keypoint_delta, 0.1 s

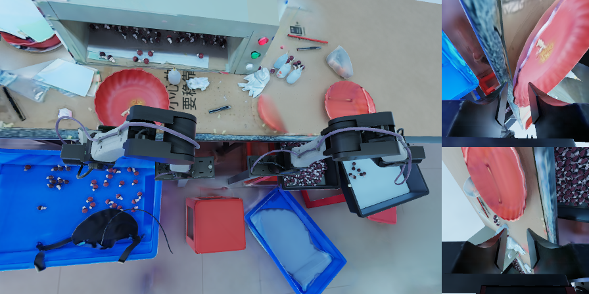R 646 715 262, 26 73 63, -28 68 -68, 37. L -161 795 235, -1 75 66, 6 -66 75, 36. Camera 827, 18 95 24, 98 -19 0

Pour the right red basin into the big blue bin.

R500500500501497503499503497 L504495500505493507508501502
